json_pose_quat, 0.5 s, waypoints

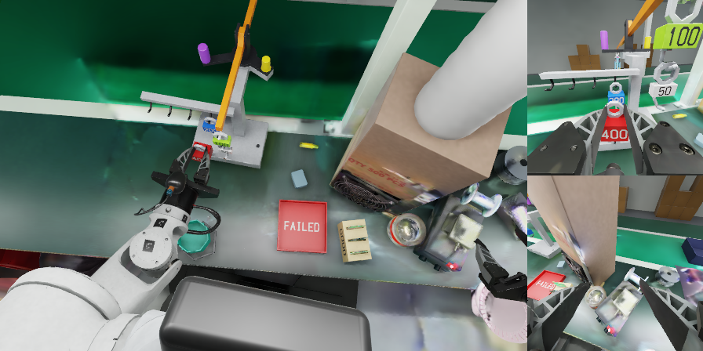R 259 -411 254, 77 29 -57, 37 -93 2, 82. L 353 205 160, 97 -6 -22, -6 -100 -2, 27. Camera 107 6 907, 27 5 -96, 20 -98 0
{"right": {"position": [0.259, -0.411, 0.254], "rotation": [0.078, -0.870, -0.171, -0.456], "gripper": 0.082}, "left": {"position": [0.353, 0.205, 0.160], "rotation": [0.012, 0.782, -0.030, 0.622], "gripper": 0.027}}

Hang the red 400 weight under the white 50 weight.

{"left": {"position": [0.318, 0.142, 0.163], "rotation": [0.045, 0.784, -0.064, 0.616], "gripper": 0.000}}
